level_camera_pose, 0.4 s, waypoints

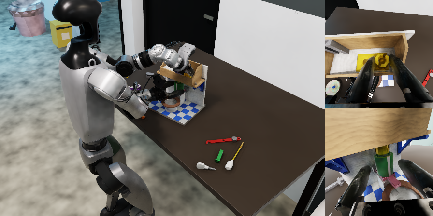R 65 684 1061, 90 -2 44, 44 1 -90, 64. L 107 595 1038, 44 70 57, 79 -1 -61, 28. Camera 783, 0 60 80, 100 0 0
R516671515590498544544501410064 L527649510544570557579499439028

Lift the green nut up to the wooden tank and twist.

R517671516590498544544501410064 L526650510543571555579499439000
